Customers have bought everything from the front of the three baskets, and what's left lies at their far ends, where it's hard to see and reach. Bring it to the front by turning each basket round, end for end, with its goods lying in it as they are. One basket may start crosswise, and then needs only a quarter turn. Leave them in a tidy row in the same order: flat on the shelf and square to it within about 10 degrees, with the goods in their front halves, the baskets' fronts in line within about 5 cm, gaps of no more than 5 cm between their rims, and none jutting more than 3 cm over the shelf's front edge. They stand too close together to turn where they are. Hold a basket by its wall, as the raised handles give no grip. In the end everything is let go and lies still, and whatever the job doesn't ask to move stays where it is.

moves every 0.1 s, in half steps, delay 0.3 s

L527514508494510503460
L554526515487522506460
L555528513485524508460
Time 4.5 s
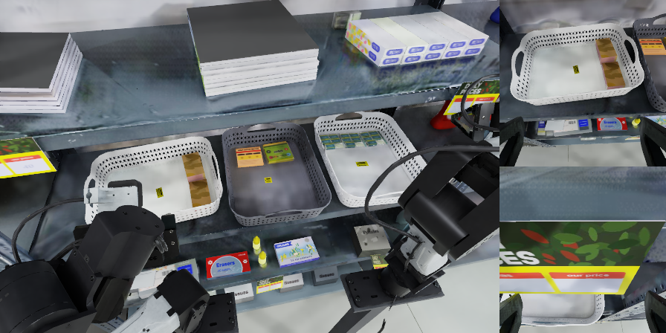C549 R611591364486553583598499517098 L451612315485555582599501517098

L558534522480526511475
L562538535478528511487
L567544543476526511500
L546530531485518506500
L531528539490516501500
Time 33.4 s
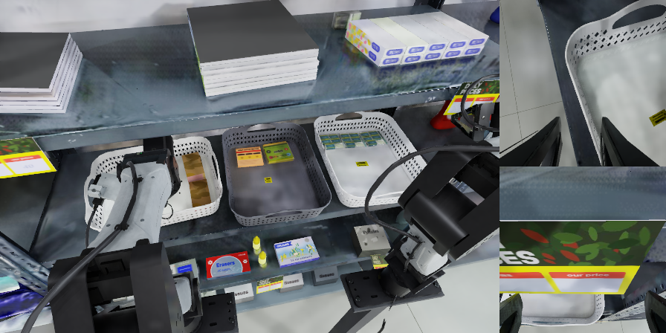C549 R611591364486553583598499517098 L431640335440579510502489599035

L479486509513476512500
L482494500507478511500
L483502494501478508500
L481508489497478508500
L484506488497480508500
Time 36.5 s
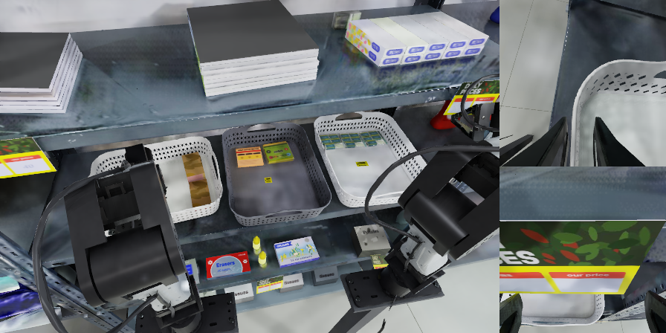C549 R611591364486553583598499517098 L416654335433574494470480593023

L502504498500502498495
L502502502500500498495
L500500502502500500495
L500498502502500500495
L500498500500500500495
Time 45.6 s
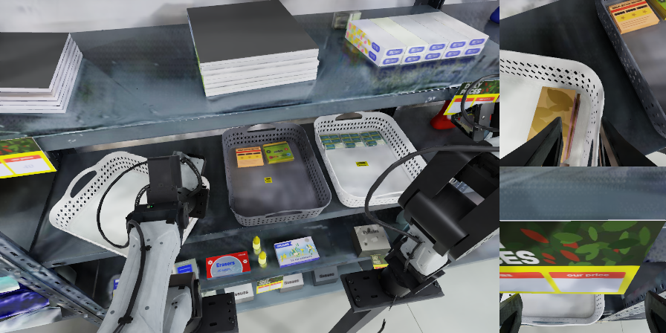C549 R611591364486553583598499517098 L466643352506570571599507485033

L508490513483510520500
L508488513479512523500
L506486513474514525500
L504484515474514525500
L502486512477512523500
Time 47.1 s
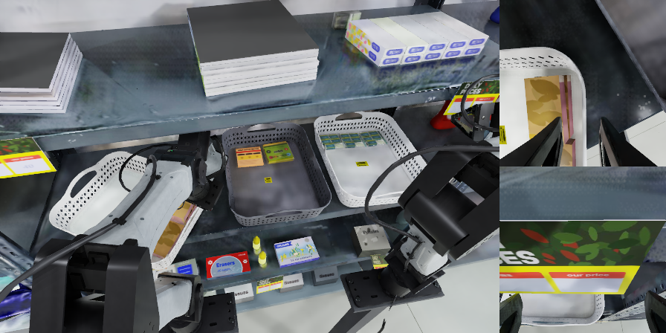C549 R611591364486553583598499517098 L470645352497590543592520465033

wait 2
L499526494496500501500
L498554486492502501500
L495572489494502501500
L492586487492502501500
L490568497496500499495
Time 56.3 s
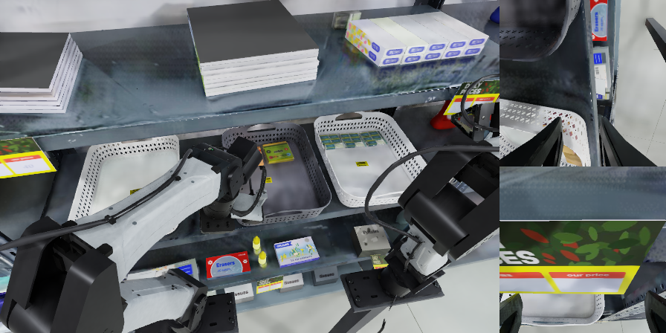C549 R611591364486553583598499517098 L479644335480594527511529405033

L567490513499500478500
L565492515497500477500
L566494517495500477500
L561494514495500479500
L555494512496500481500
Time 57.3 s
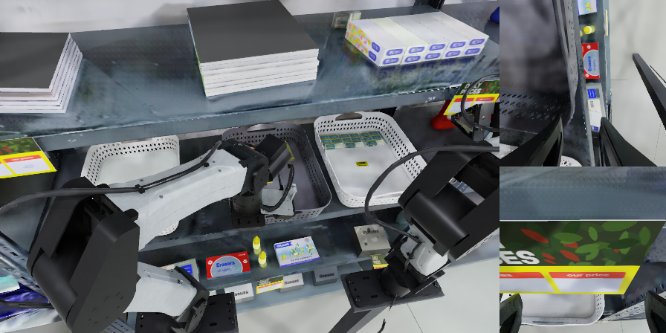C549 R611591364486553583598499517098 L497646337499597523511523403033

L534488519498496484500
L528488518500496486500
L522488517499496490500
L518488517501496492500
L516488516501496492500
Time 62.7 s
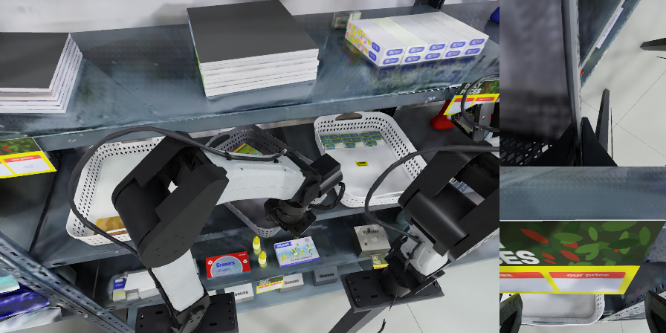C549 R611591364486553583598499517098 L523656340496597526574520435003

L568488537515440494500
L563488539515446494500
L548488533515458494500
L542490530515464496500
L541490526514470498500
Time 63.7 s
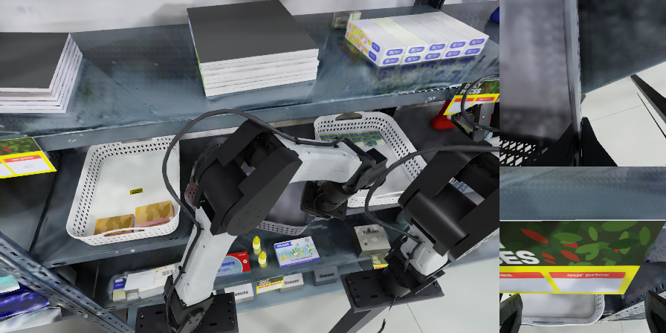C549 R611591364486553583598499517098 L540657348484596525596521480003

L528496520512482502500
L528496520512482502500
L522496517512486502500
L518496515512490502500
L515496510512494504500
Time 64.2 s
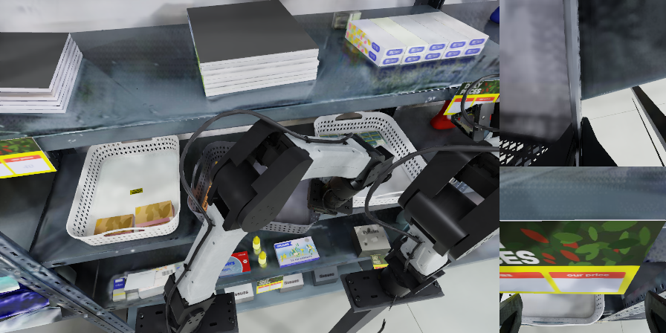C549 R611591364486553583598499517098 L542657351482595524597521489003

L513496510512494504500
L513496510510496503500
L513496510510496501500
L509496509510498501500
L505496507508500501500
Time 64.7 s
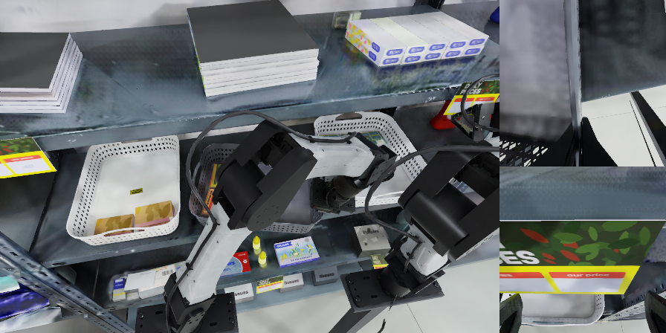C549 R611591364486553583598499517098 L544657351481595524597522493003

L503496506
L503498506
L501496506
L499498504
hold
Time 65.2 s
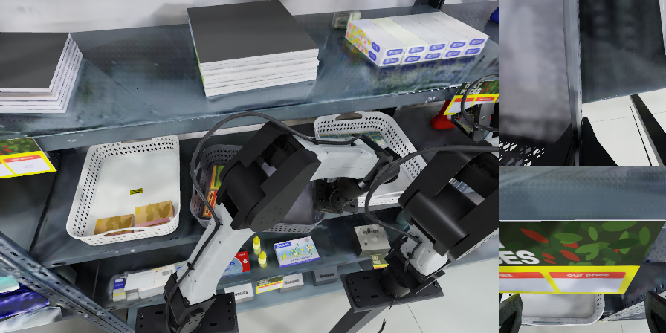C549 R611591364486553583598499517098 L544657352479594527597523495003

hold
L500498502500502502531
L500498502500502502531
L503502496496500499515
L501508490494502499500
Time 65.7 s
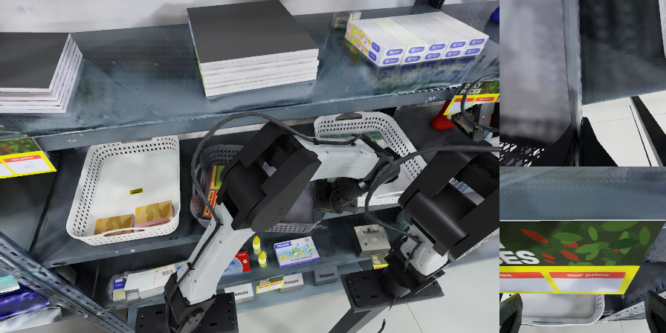C549 R611591364486553583598499517098 L544656353479593529597524496018

L501508490492502499500
L501508490492500499500
L504490488492512499500
L506472489494524499500
L504444488496540499500
L502418486496550497500
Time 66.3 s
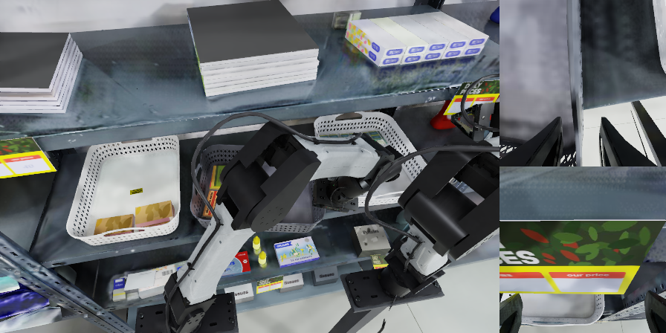C549 R611591364486553583598499517098 L545655353479593530597523495033

L487412480494554497500
L473424474494556499500
L457448472491554505500
L449468473489554509500
L447478475489552509500
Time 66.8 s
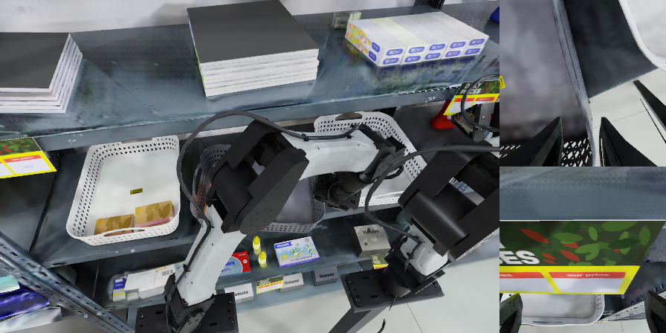C549 R611591364486553583598499517098 L544647351485594531592525471033

L442482478489550509500
L444484480489550507500
L446488481489550507500
L443490476489552505500
L443490472490552503500
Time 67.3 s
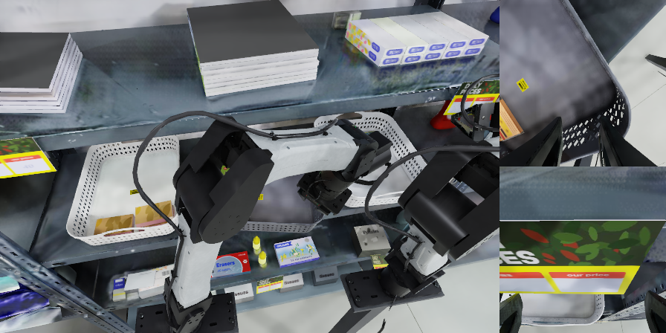C549 R611591364486553583598499517098 L534643346487595528576528441033

L440490466490552501500
L440490464490552499500
L436494463490554499500
L436498465490554499500
L434506469492556499500
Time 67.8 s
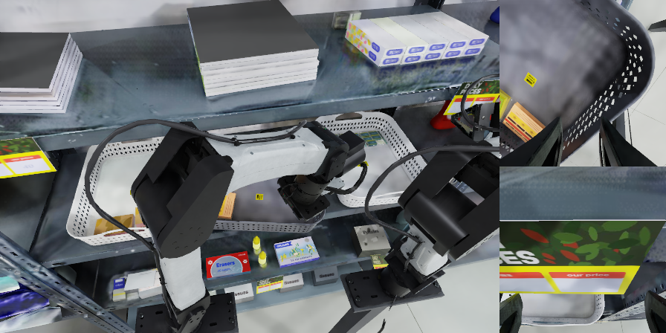C549 R611591364486553583598499517098 L523642341491596525552526418033

L433512471492558499500
L431516472490560497500
L431516474489562494500
L432514479492554485500
L438512481495546479500
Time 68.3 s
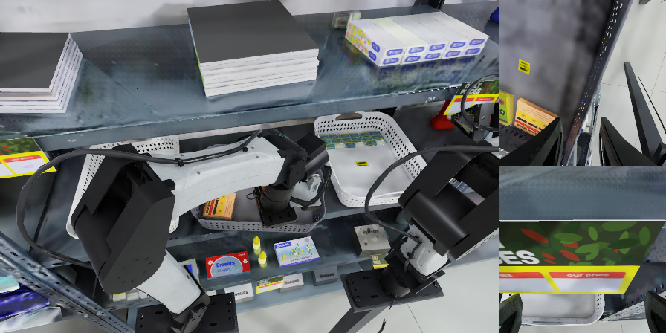C549 R611591364486553583598499517098 L507643336496598521520521404033

L462506485497534479500
L471504488499528480500
L475502491499520478500
L471502490501516478500
L481500489503514478500
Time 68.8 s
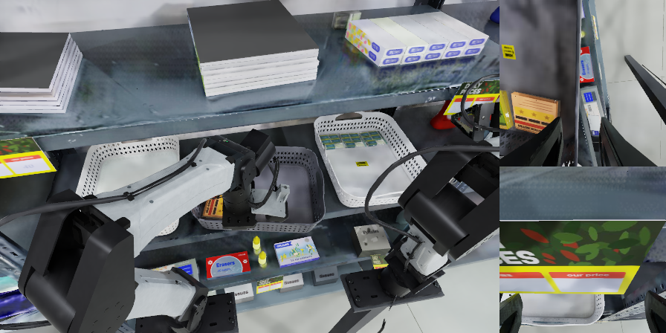C549 R611591364486553583598499517098 L494645335506598517501517402033

L489500490502512482500
L493498493502510484500
L493498495502508484500
L493498493502506484500
L493500491502506486500
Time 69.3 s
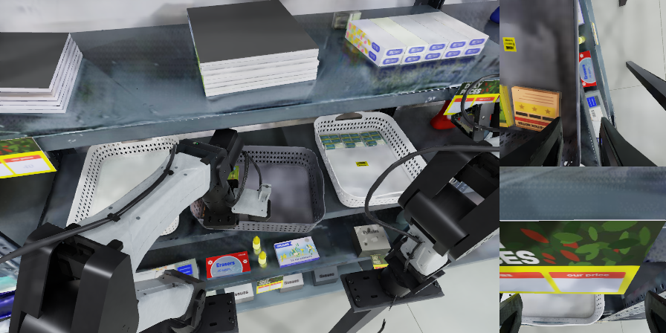C549 R611591364486553583598499517098 L487644335516597518497518402033

L493500491500504486500
L497502490500504488500
L504502488499504490500
L508502485499504490500
L506502485499500492500
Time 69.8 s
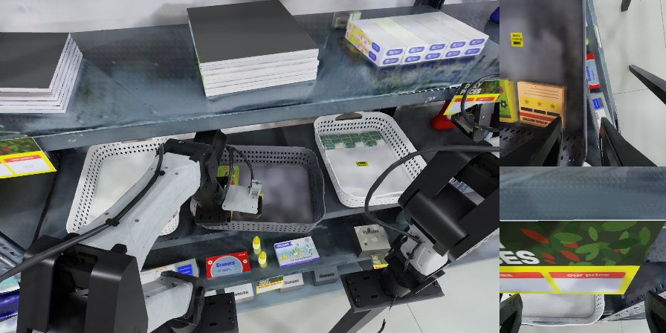C549 R611591364486553583598499517098 L484644337520596519497520402033

L506502487499500492500
L506504487497500492500
L504504488497500494500
L503502492
L503500496
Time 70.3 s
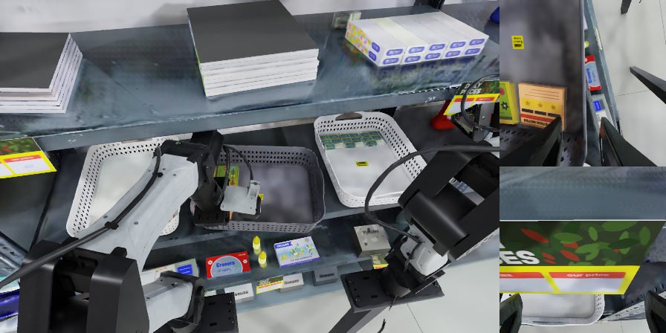C549 R611591364486553583598499517098 L484644336523595519496520402033

hold
hold
hold
hold
L500520502
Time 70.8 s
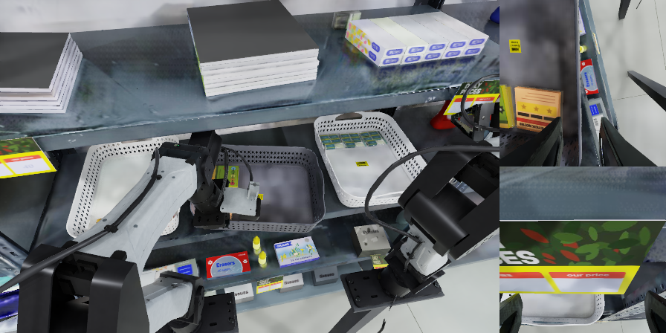C549 R611591364486553583598499517098 L485644335525595518496520402033

L502538502498498500500
L507554507
L511558512
L513554512498498502495
L513544510498498502495
L509526505498498502495
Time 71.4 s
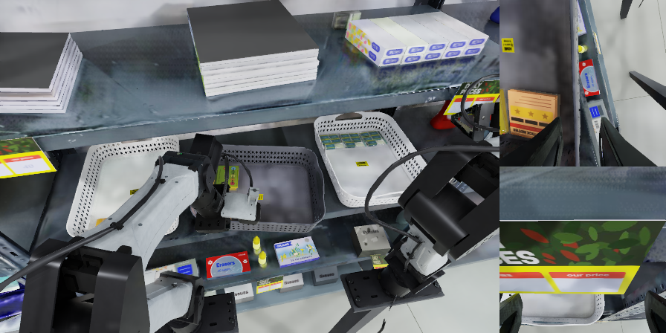C549 R611591364486553583598499517098 L485651336525595519497521402033

L506514503498498502495
L504508503498498502495
L503506505500498502495
L504506503498498502495
L504506503500498502495
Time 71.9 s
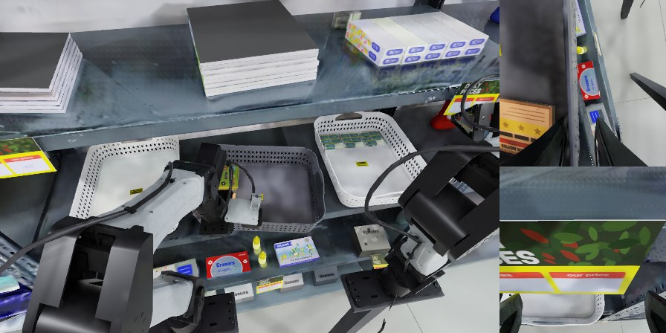C549 R611591364486553583598499517098 L486656337526595519496520402024

L502504502500498502495
L500502502500498502495
L498502502500498502495
L498502502500498502495
L498500502500500502495
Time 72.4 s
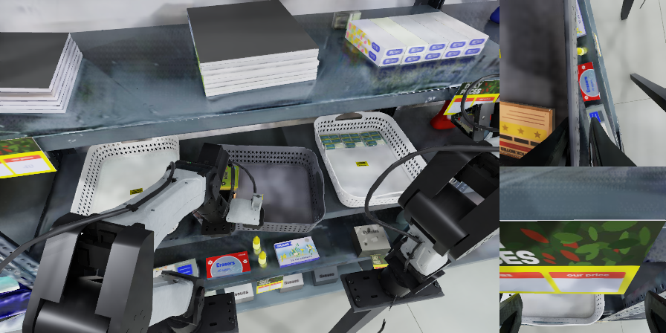C549 R611591364486553583598499517098 L487656337525595518497520402016

L498500502500500500495
L500498502500500500495
L500498500500500500495
hold
hold
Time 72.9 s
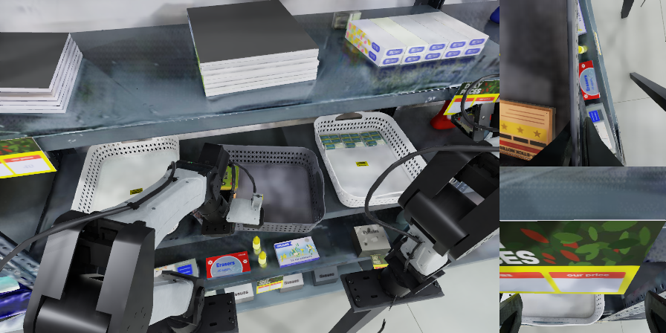C549 R611591364486553583598499517098 L487657338525595519498520402004

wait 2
L504498501498490498508
L508498503498478498500
L518498504497466494500
L525496509497454492500
L533494513497444490500
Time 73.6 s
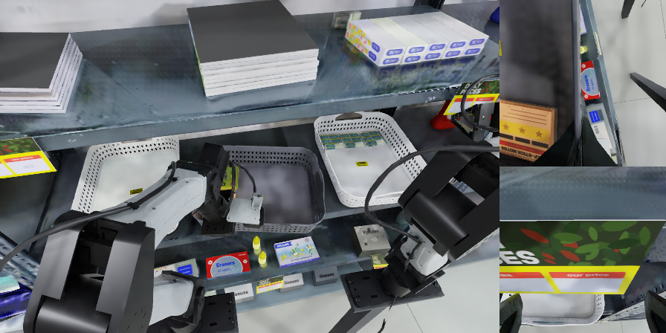C549 R611591364486553583598499517098 L487657338525595519498520402003

L540494518500438486500
L545492522502436484500
L549490529504438484500
L551484537508438483500
L556474548513440482500
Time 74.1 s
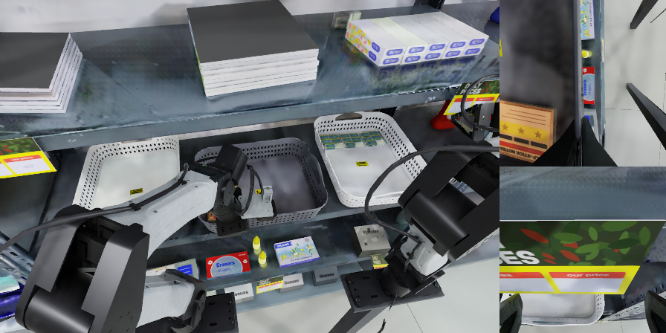C549 R611591364486553583598499517098 L495656339523594525525520405003

L557470552515440480500
L557470556515440480500
L555470556515442482500
L553472558517442482500
L550472561518442484500
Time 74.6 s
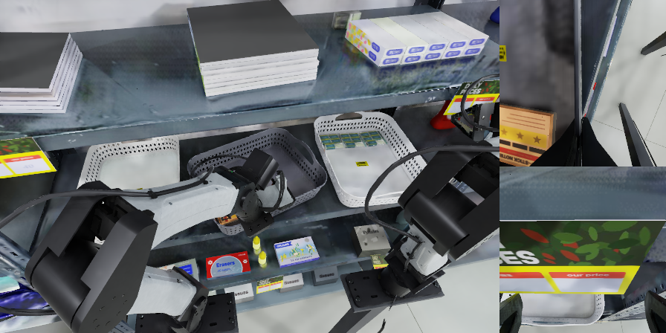C549 R611591364486553583598499517098 L505657343520592534551520416003

L548474561520442485500
L544474564520442485500
L540474564522442487500
L534476565522444487500
L531476567524444489500
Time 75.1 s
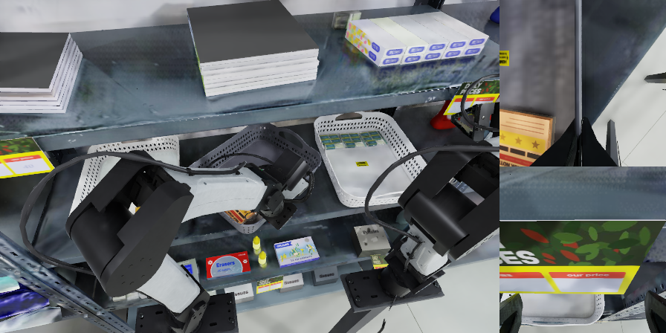C549 R611591364486553583598499517098 L516657351512589545576520439003

L527476568524444489500
L523476570526444489500
L515476569525444491500
L509476568525444493500
L505478567525446495500
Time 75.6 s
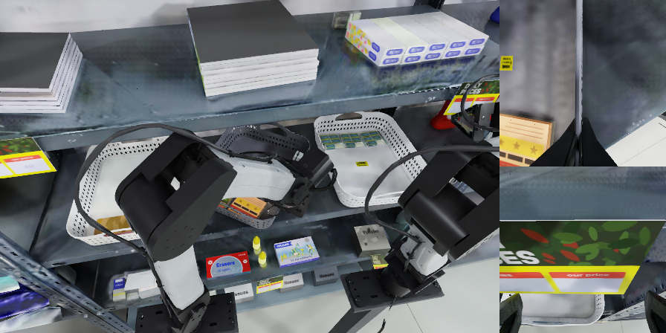C549 R611591364486553583598499517098 L523657360501584554592520466003

L501480565527450498500
L499480550522464499500
L492480545520468501500
L490482543518470502500
L490482547520472505500
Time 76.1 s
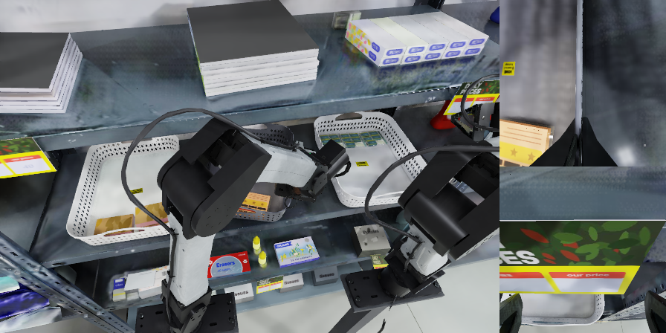C549 R611591364486553583598499517098 L526657370487580558598520495003

L490482543518476504500
L485484538517478506500
L481486538515478506500
L476488539515478508500
L474488541515478508500
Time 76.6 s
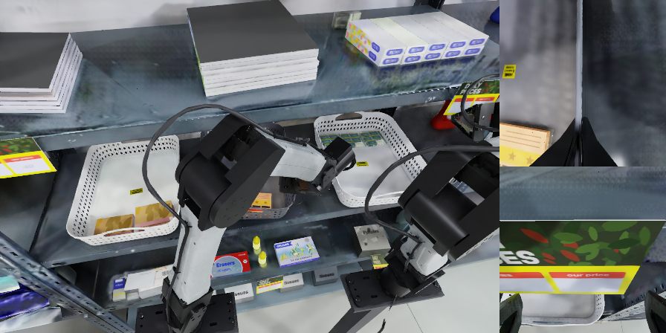C549 R611591364486553583598499517098 L526657373480579558598520507003

L475490535515482508500
L478490529513486510500
L479488523511490510500
L481488524511492510500
L483488522511492510500
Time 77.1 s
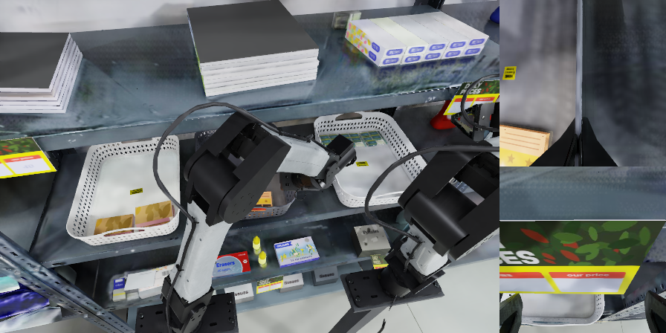C549 R611591364486553583598499517098 L526657376475577558597520516003

L481490522511492510500
L483490520509494509500
L486490514507496507500
L490490511507498507500
L495490505505500505500
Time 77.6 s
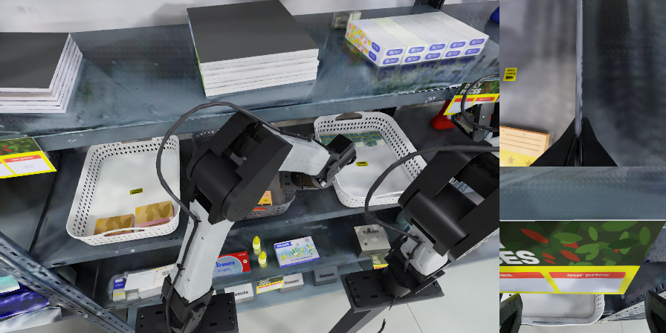C549 R611591364486553583598499517098 L524657378472576559596521519003

L499492504
L502492502
L502494500
L504494501
L504494501
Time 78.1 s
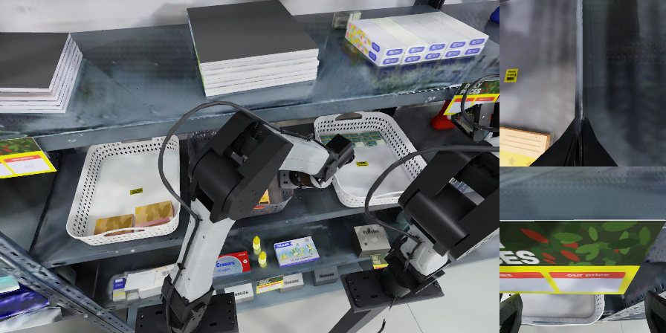C549 R611591364486553583598499517098 L523656379469573560595523521003

L504494501
L504494501
L504494501
L504494501
L504496501
L502496500
L502496500
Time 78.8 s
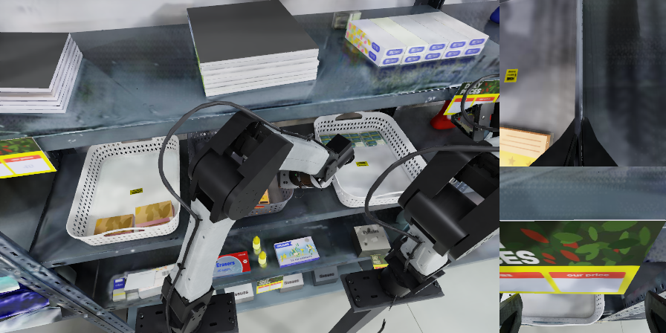C549 R611591364486553583598499517098 L523656379468573560595524521003

L502496500
L502496498
L502496498
L502496500500500498531
L500496500500500498531
L505500497497500495516
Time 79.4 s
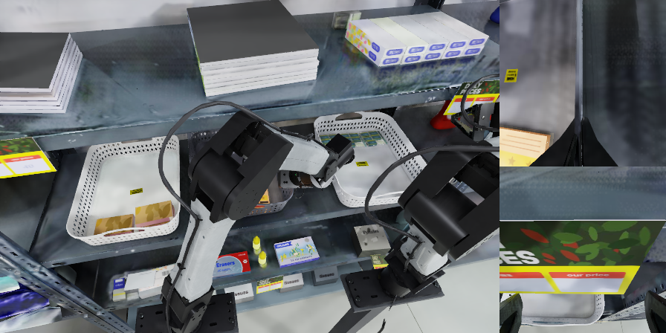C549 R611591364486553583598499517098 L523656379469573561595524521003

L507504493495500491500
L509506493495500491500
L507508493495500493500
R497526495501500506460 L505510493495500493500
R495552491502502512460 L505508495497498495500
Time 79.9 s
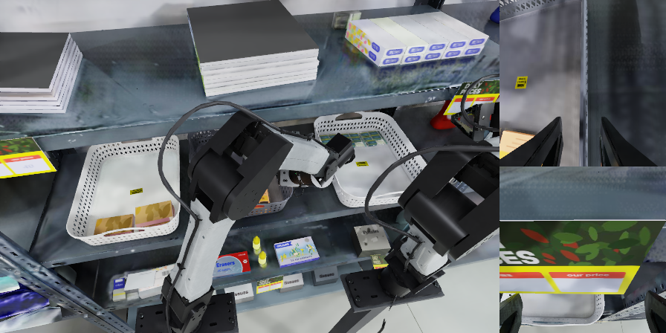C549 R611591364486553583598499517098 L522654380467571562594526521033

R491576489504504519460 L501504490
R492580487507506519475 L498498486500500500500
R490578486507506519486 L496494485
R485578490507504519500 L495486477502502500500
R480578495505502521500 L492486469502504502500
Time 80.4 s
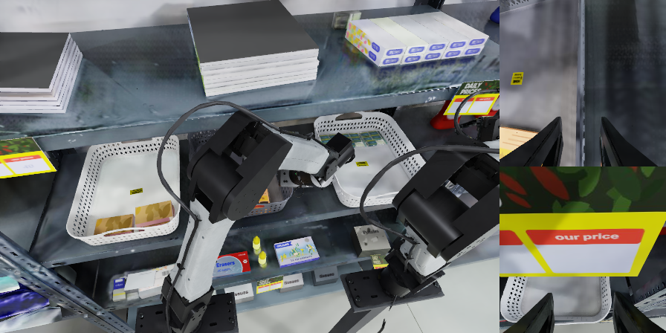C549 R611602362484552584599507515037 L523655379469573561595523521033

R478580497505502521500 L489486462501504504500
R484554498504502517500 L488496470499504506500
R477552503500500518500 L489494474501502504500
R474558513498498518500 L487488474501502504500
R464576515495496524500 L490482470502504502500
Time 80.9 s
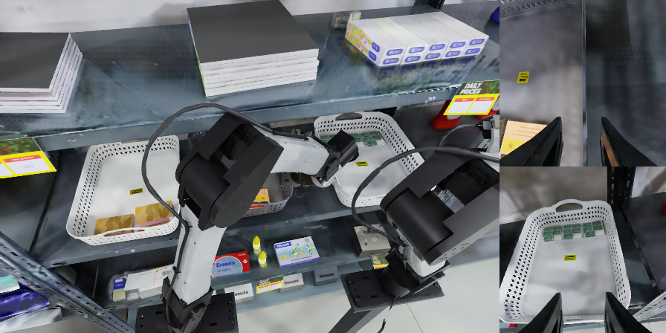C549 R608618361480549585598516514035 L524649376473572564596520519033

R466558510495496522500 L491486477
R461552517489492523500 L485490476500502502500
R456554530487486518500 L480494469498500502500
R445568535483482522500 L479490465498502502500
R459554519481492520500 L485496474
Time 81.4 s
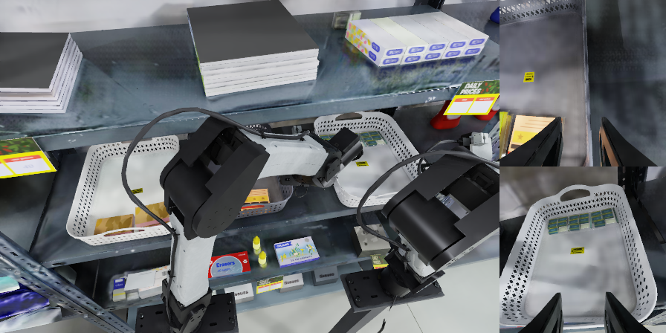C549 R604629364473548584596523518035 L524643372476571566597516517033

R457550522479492517500 L482504471496502501500
R453546534479490509500 L472512466494500503500
R440554538474486513500 L469512459492500501500
R440550542473492508500 L469508459492500499500
R439544546473496502500 L467510459492500499500
